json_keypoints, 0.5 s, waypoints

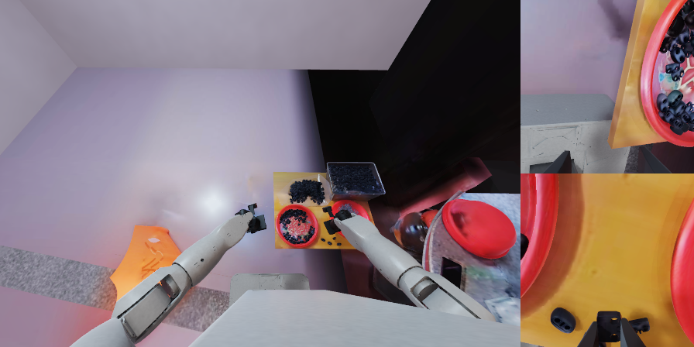R 398 -325 69, 1 0 -100, 30 -95 1, 13. L 397 52 122, 7 -37 -93, 17 -91 38, 38. Base. Camera 161 59 1106, 49 0 -87, 0 -100 0
{"right": {"points": [396.0, -324.7, 188.5, 392.7, -309.7, 68.4, 402.5, -340.8, 68.7]}, "left": {"points": [389.2, 96.8, 233.1, 402.0, 26.0, 132.8, 392.3, 78.5, 111.1]}, "base": [0.0, 0.0, 0.000]}

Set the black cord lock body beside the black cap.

{"right": {"points": [361.7, -333.6, 156.5, 364.5, -318.1, 36.6, 358.9, -347.8, 36.4]}, "left": {"points": [389.3, 96.9, 233.0, 402.1, 25.7, 132.9, 392.2, 78.9, 110.9]}}
